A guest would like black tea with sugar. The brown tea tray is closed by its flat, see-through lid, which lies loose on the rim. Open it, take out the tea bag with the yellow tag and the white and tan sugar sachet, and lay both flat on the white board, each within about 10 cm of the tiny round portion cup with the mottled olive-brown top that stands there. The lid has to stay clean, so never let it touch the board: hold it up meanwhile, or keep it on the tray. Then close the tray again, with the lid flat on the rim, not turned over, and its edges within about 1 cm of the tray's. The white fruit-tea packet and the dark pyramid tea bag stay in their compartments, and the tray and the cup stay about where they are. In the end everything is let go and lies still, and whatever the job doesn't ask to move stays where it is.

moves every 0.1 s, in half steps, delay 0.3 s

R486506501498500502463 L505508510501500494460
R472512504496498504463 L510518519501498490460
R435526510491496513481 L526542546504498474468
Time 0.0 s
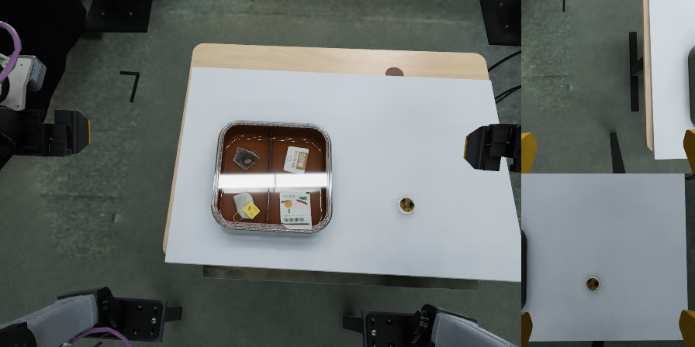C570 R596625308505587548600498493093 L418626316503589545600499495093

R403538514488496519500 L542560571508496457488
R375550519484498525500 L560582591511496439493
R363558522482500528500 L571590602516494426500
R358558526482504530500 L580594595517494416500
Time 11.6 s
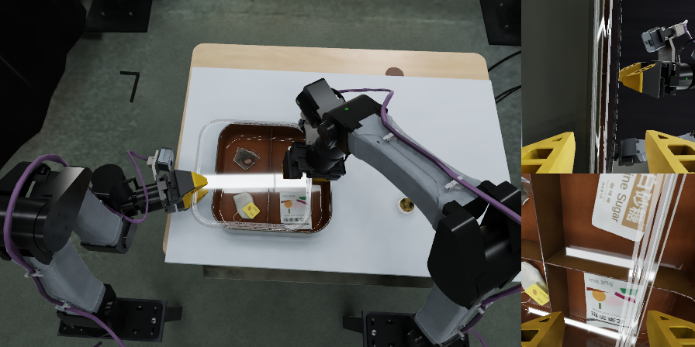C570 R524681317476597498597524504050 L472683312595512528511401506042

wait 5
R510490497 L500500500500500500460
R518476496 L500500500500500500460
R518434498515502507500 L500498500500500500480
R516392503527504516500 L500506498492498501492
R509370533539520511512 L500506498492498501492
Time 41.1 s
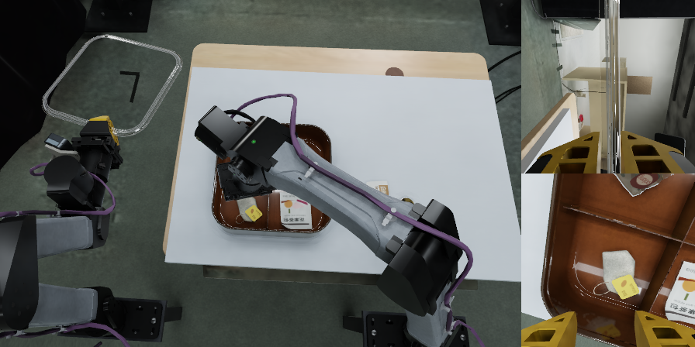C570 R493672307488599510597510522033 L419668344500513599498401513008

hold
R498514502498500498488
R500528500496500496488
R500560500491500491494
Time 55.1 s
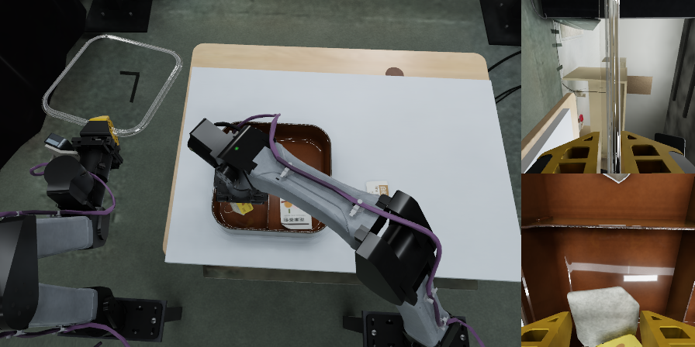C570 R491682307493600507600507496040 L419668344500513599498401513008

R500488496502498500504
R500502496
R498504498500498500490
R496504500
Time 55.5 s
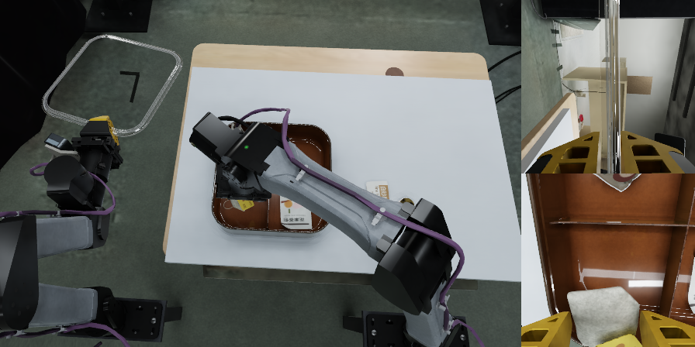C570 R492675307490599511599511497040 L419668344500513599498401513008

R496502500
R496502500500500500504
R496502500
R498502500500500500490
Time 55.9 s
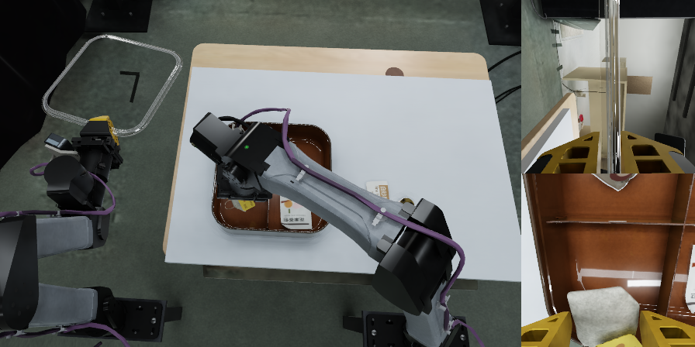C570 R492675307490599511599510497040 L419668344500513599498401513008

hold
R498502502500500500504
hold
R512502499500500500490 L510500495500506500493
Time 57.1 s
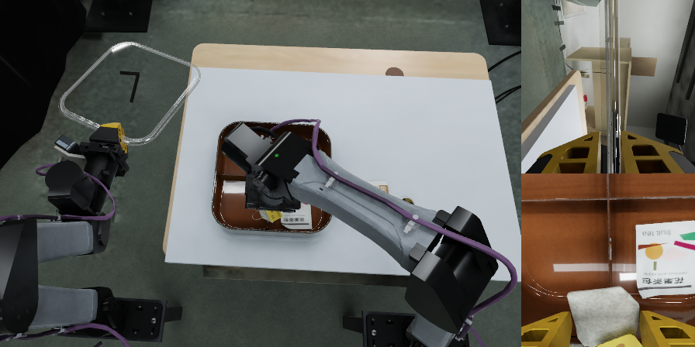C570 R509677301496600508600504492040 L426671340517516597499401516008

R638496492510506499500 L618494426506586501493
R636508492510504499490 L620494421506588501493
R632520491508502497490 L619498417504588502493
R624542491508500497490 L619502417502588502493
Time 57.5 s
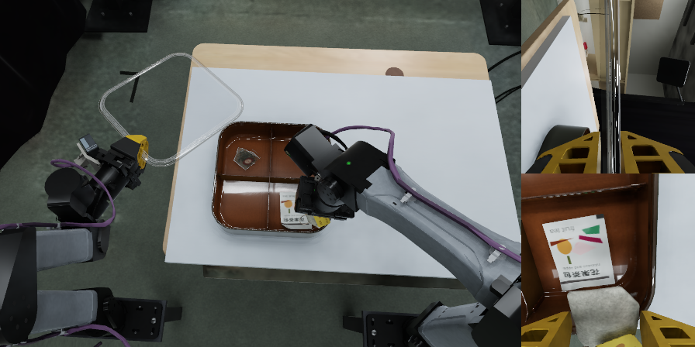C570 R534675298498600509599503485040 L441670332550514585503401514008

R616556492508500497504 L614504422500586500493
R602564497508498497500 L593508434496572500493
R589566502510496499490 L575516443492562501493
R561562511504494500490 L552520453490546501493
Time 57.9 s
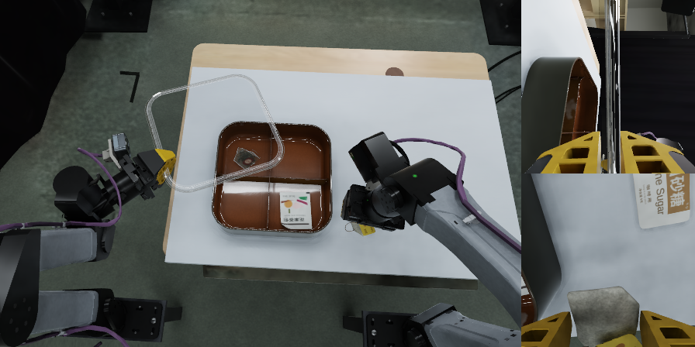C570 R559681293501600509597501477040 L460668321583510555508401506008

R543560514498492498504 L539520463488538501493
R518550519494492499500 L524520474488524501493
R509554511486494499490 L514518481488516501493
R503544506486496499490 L509518485486512501493
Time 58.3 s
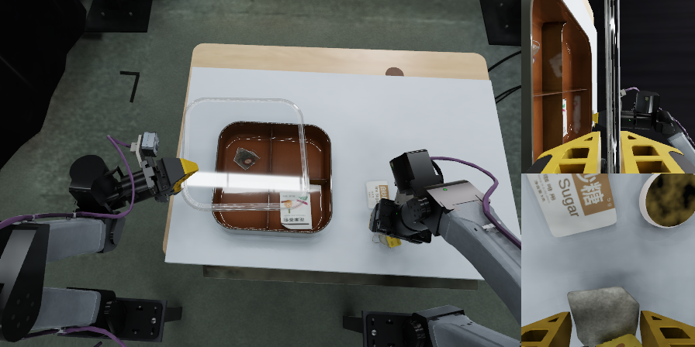C570 R572690291503600507597498475040 L469668315593510535510400502008

R502536504488498499490 L505518488486510501493
R501520508494498501504 L505518490486510501493
R501510512 L505516490488508501493
R501504514500500502490 L505514492488506501493
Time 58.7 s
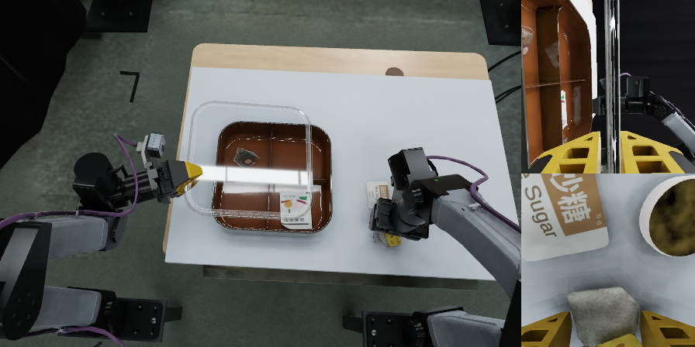C570 R573697292505600500597495478040 L471668314595510530510401501008

R499504514 L503514492490504501493
R499504514500500502504 L501510494492504501493
R499504512 L500506498
R501504510502500502490
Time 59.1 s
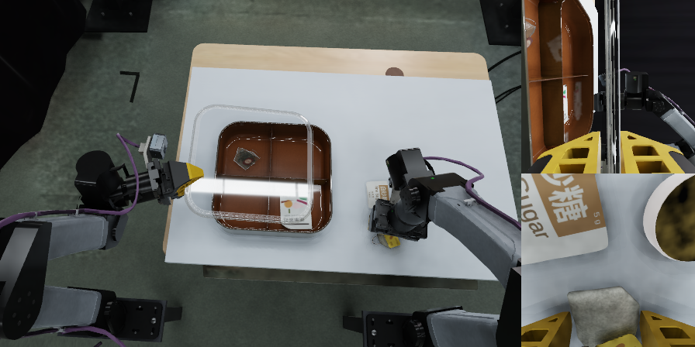C570 R573699291505600498598495479040 L471669313596511527511401503008

R501504506
R500504504502502502504
R500504502
R500504502500502500490
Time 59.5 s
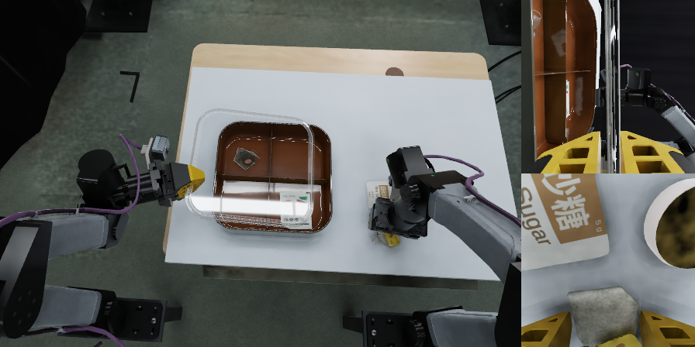C570 R573699292505600498598495479040 L472670312596512525511401506008

R500504502
R500504502500500500504
R500504502
R500504502502500500490
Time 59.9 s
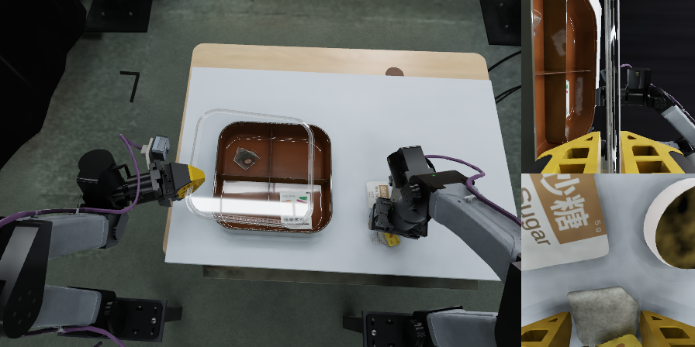C570 R573699292504600497598496479040 L472670312596512525511401506008

R500504502
R500504502500500500504
R500504502
R500504502500500500516 L500504500
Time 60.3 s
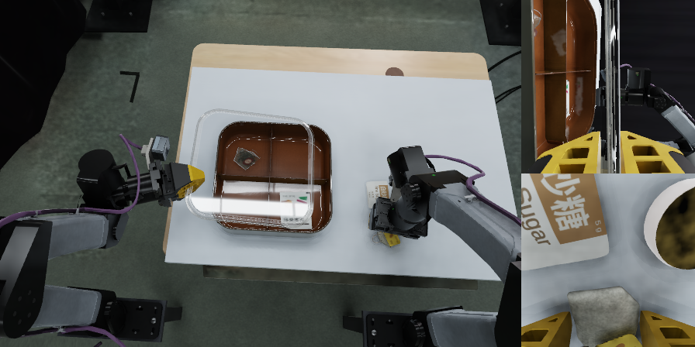C570 R573699292504600497598496479040 L472670312596512525511401506008

R500502502502500500516 L500508500500498500493
R498488504510500501511 L502522498502496500493
R500500500500500500500 L500500500500500500493
R500500500 L500500500
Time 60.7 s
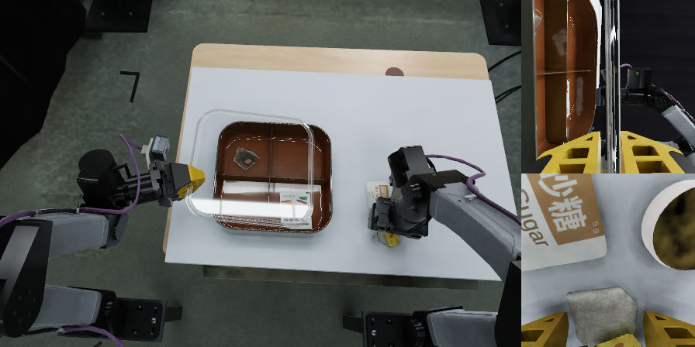C570 R574699292504600497598495479050 L472671312596512525511401507008

R499500494 L500494498
R499498492 L500492498
R501500492 L500492498
R501496492 L500498498
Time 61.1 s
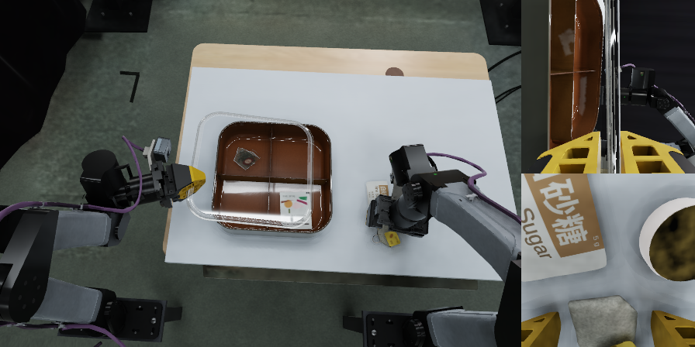C570 R574699294504600499598496478055 L472673313596513525511401509008

R499492492 L500504496504496500493
R501486492 L499516494506494499493
R501480492 L499526492508494499493
R501462492 L499530490504494500493
R501446488 L499520494504494500493
R505422484498500500537 L500508498506494499493
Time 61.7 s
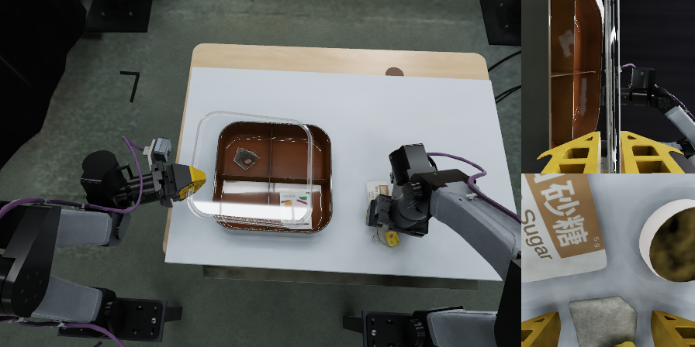C570 R574699294504600500598496478055 L472674313596512525511401507008

R508402477500500500537 L500506498506494499493
R520384470504500500519 L500510496502494500514
R529376463506498499500 L498514496500492500506
R534384455506498497500 L498518496498492500512
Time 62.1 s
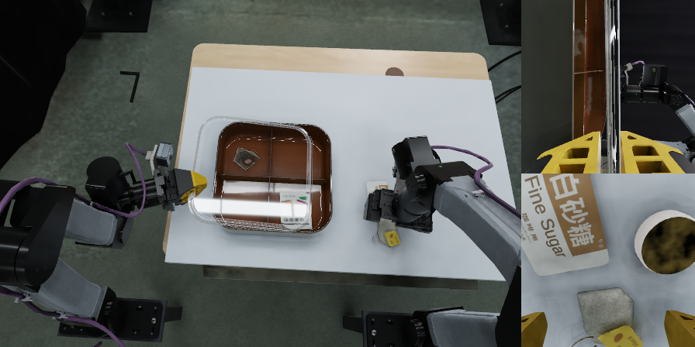C570 R574693296504600500597496478082 L472678312596512525511401506008

R534394451504496498500 L497524494496492500505
R524420454 L497526494494492501516
R518442458498494496500 L497526494494492501512
R507464463496494498500 L497522494494492501515
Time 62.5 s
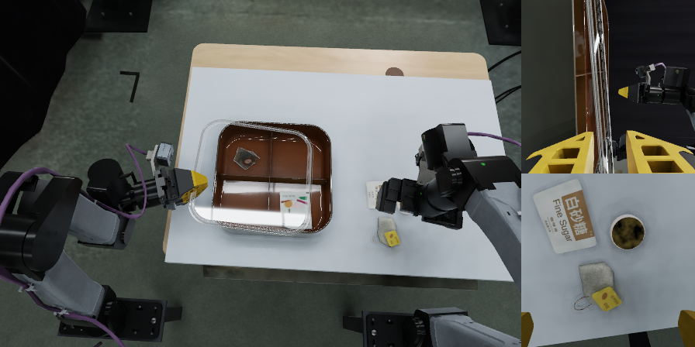C570 R578676296504600509597499476092 L472679313596511526510401502019

R503476468 L497518494492492501509
R502478476 L489512491492492501505
R500478480 L479512488490492501500
R500478482 L464512481490494501500
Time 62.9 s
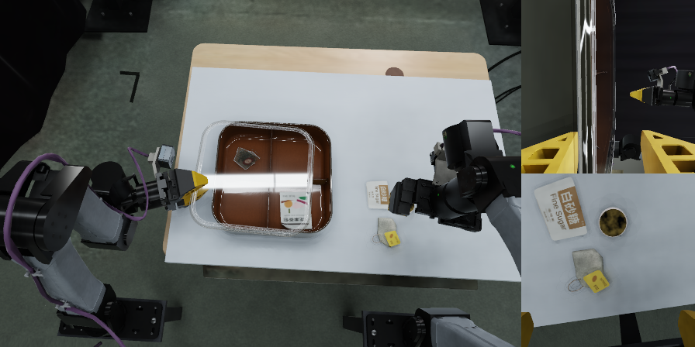C570 R581669293504600508597498477092 L472682313596510526510401501038

R501476484 L452512476490494501500
R501480486 L443510471490496501500
R501488490 L443508465490498501500
R501498492 L442502475484488501500
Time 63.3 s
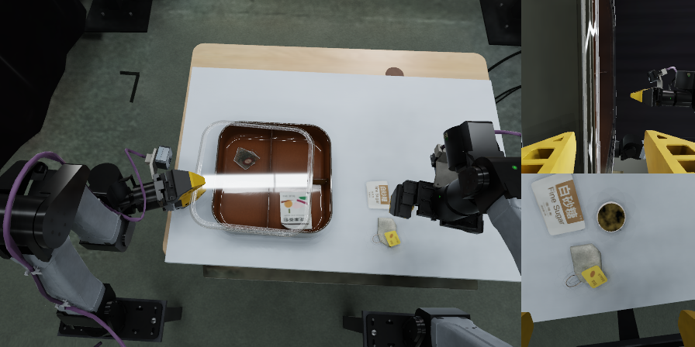C570 R581668292504600508598498478092 L469682312596510527510401501041

L444500485474474502500
L449504496446456503500
L452510504420442503500
L459524514394434507500
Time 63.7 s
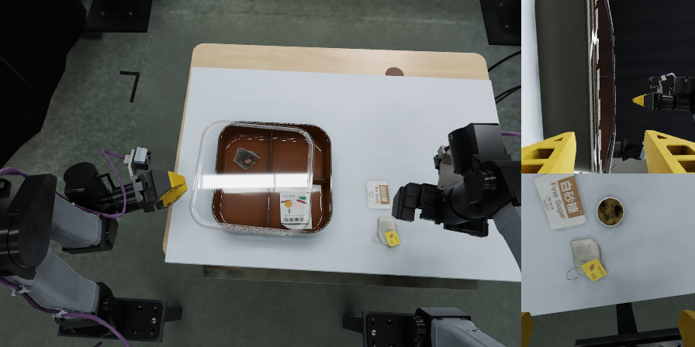C570 R581666291504600508598498478092 L459680312594510532511401500041

L461544515376430507500
L467562515363432512540
L474574502355436516540
L481578488354442525533
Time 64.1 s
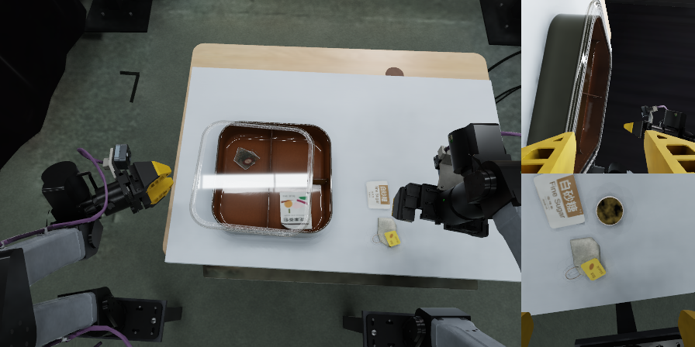C570 R581666290504600508598498479092 L454672315585520549511403521041

L482576477356448532513
L485582467357456544507
L486584457360462554500
L494578450380472554500
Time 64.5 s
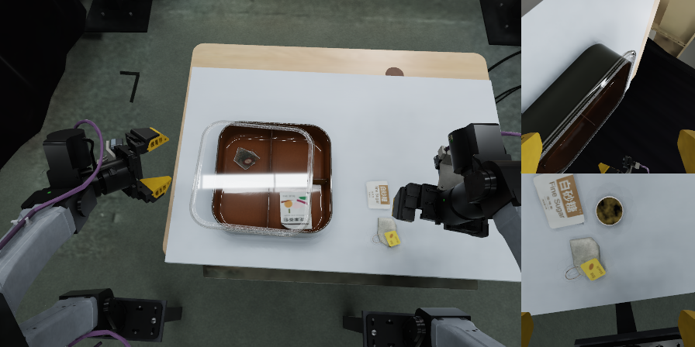C570 R581666290504600508598498478092 L453672323571552548505428569089

L499570444400482553500
L495560436427488540500
L493548438447494533500
L483534443462492523500
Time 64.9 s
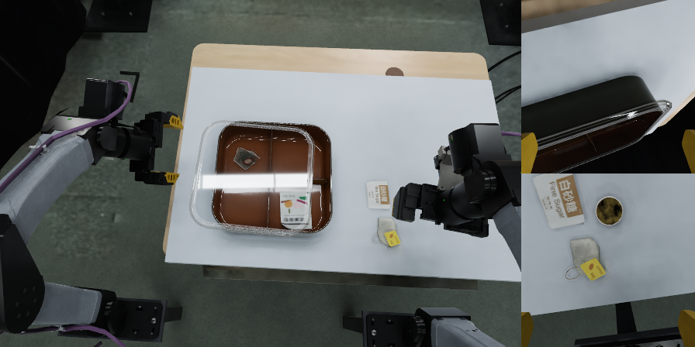C570 R581666290504600508598498478092 L458679329552584516506477597092

L480524454472492521500
L478520460475492516500
L479520462477494516500
L479518462479494516500
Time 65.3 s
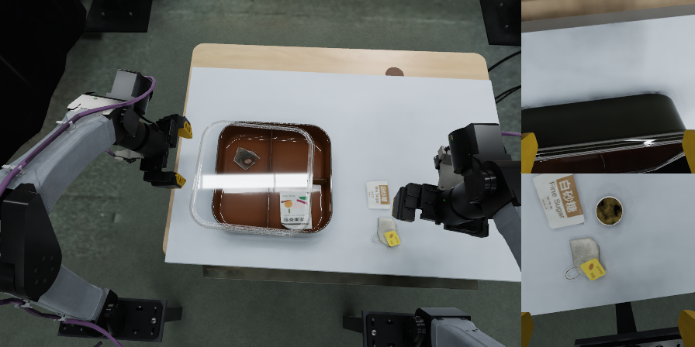C570 R581666290504600508598498478092 L460682326547588505508491599092

L479518464479494516500
L483516465481494512500
L487514471485496509500
L492510479488498505500
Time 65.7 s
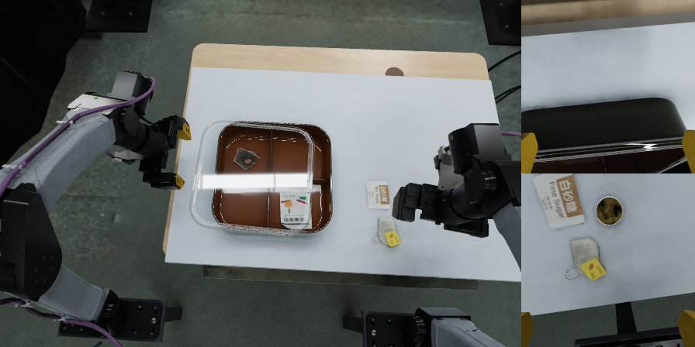C570 R581666290504600508598498478092 L459682325544590503507493600092

L497506484492500503500
L499504490
L499502494
hold
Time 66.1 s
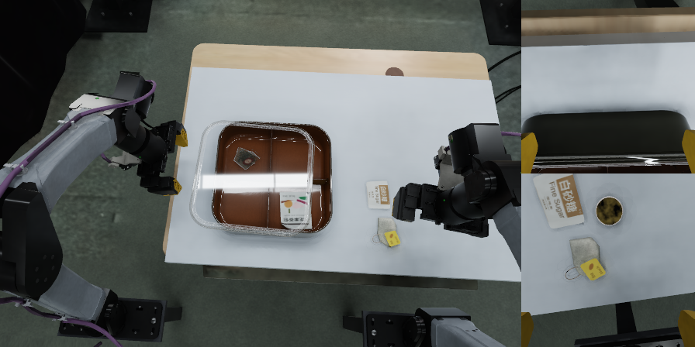C570 R581666290504600508598498478092 L457684322540591498505500600092

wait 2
L508504497
L516506497
L530508493
L540512493
L542512502
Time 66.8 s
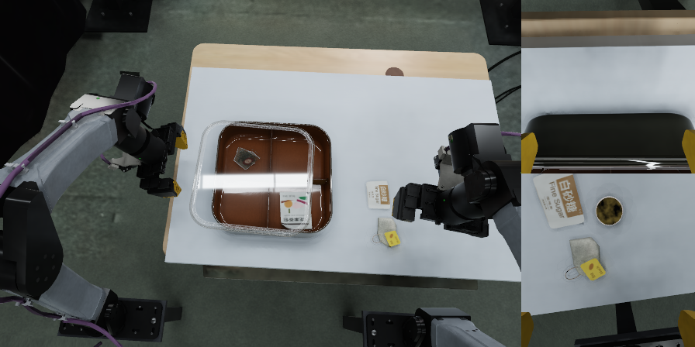C570 R581666290504600508598498478092 L457684321540592497505501600092

L543510514506496499500
L542508524506496499500
L543506530508496497500
L545500536510496495500
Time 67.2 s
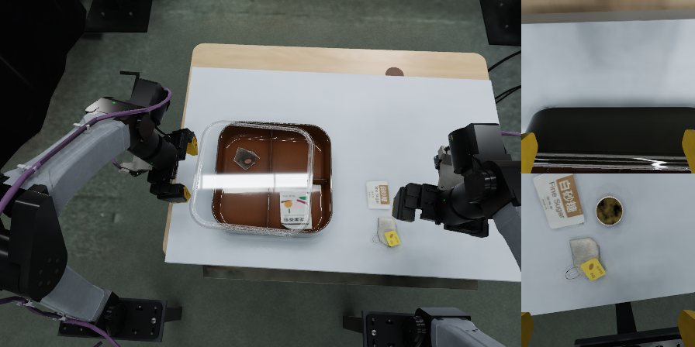C570 R581666290504600508598498478092 L463685318539592493507504600092

L548494542512496495500
L544490540514496495500
L539490537514496495500
L527490532512496495500
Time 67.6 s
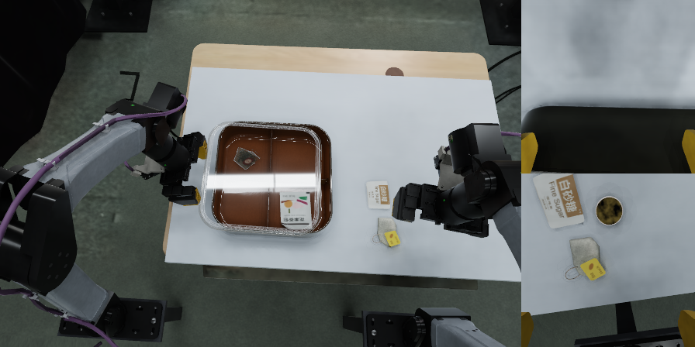C570 R581666290504600508598498478092 L469688318538592491507507600092

L519488533512496495500
L515488533512498495500
L515488531512498495500
L515488531512498495500
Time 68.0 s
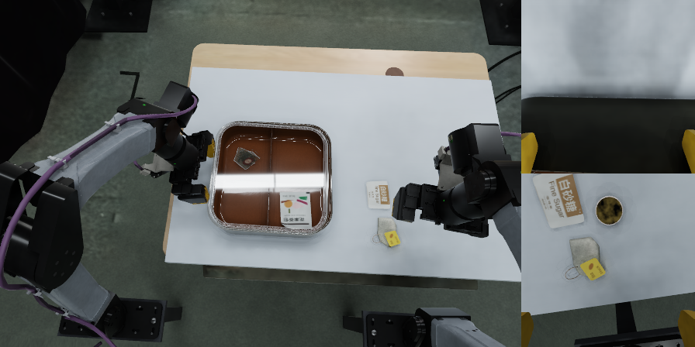C570 R581666290504600508598498478092 L472688318538592492506507600092

L513488529512498495500
L512490525512500495500
L510494517508500495500
L507496509
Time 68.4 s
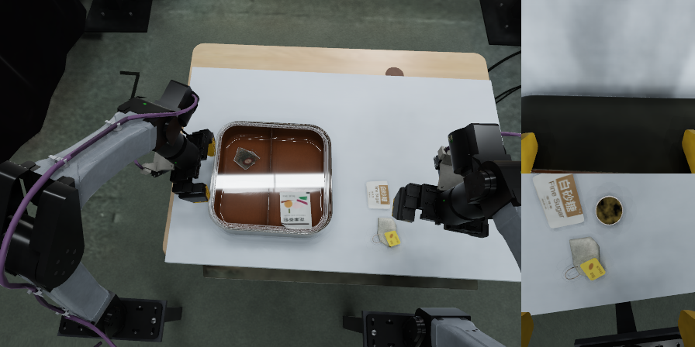C570 R581666290504600508598498478092 L472688319538592493505506600092

L504498506
L502498502
hold
hold
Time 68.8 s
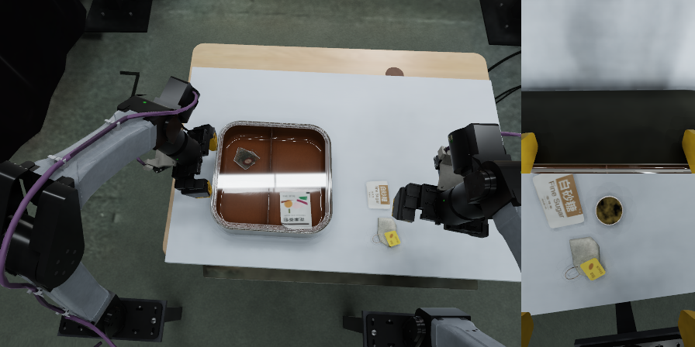C570 R581666290504600508598498478092 L473687322539592496505502600092

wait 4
L488498499500496500500
L476494500500492498500
L456470502508486497500
L440446499516482495500
L434412500527480492500
L440386499537482489500
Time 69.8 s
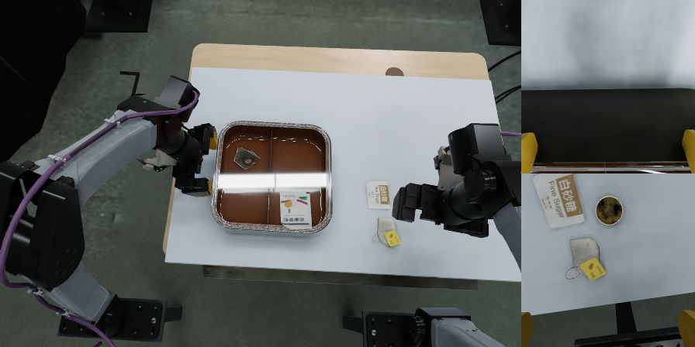C570 R581666290504600508598498478092 L473687323540592497504501600092

L452388498537486489500
L455404492531486491500
L463438489520490494500
L471460486512492497500
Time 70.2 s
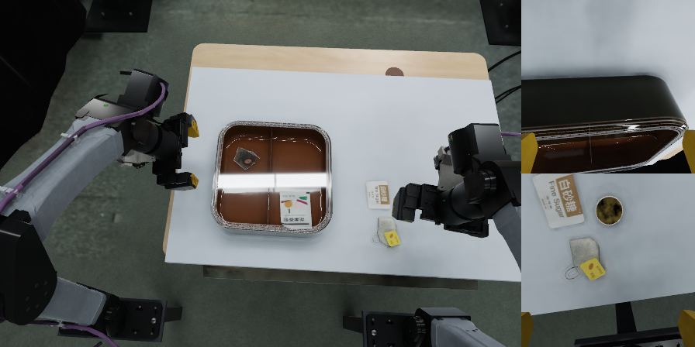C570 R581666290504600508598498478092 L465674324544589514495487599092

L479484486504494500500
L485494483
L485496483
L485496483
